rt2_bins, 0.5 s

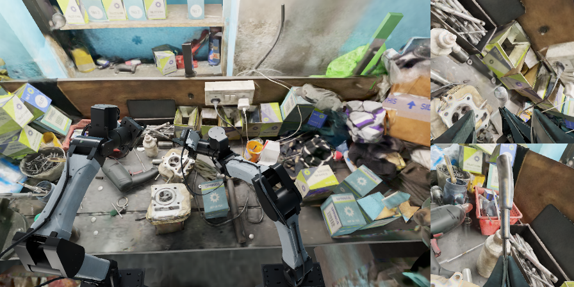R 448 98 192, 34 94 -9, 89 -29 34, 3. L 421 208 292, 70 -30 -65, 41 -58 70, 44. Camera -98 -24 965, 57 -3 -82, -3 -100 1

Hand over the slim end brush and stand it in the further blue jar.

0 129 128 128 128 127 128 255 142 112 108 126 128 125 139
